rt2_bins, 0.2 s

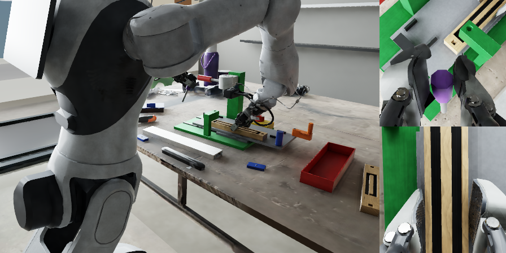R 457 -93 53, -7 64 -76, 99 12 1, 41. L 394 85 202, 65 -50 -57, -62 -79 0, 19. Camera -370 -711 445, 64 68 -36, 73 -68 0

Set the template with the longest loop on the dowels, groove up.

0 128 128 128 128 128 128 255 128 128 128 128 128 128 226
